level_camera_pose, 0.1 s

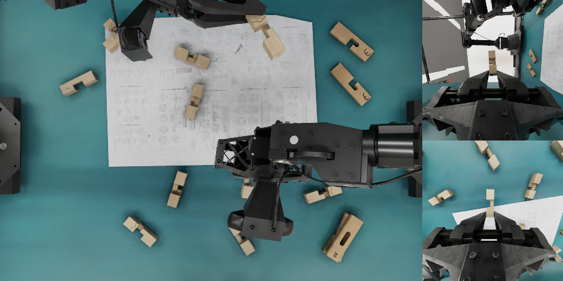R 77 632 -32, -6 98 -19, -99 -3 15, 18. L 55 461 183, 92 -3 -38, 4 100 3, 19. Camera 698, 0 100 2, 100 0 0
R519658242494598481401497515018 L514615296592497462504600503019

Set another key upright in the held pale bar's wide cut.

R517645250487597520401490486000 L514615296592498462504600503000
